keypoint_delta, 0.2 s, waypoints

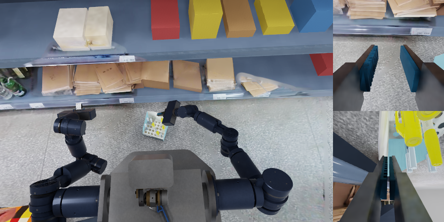R -76 1285 523, -69 70 20, -29 0 -96, 3. L -466 1030 449, -4 81 58, 100 0 7, 26. Camera 1445, -2 92 39, 100 2 0

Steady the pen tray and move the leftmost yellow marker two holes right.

R500500500499500496501500504 L507501507499500499508502499
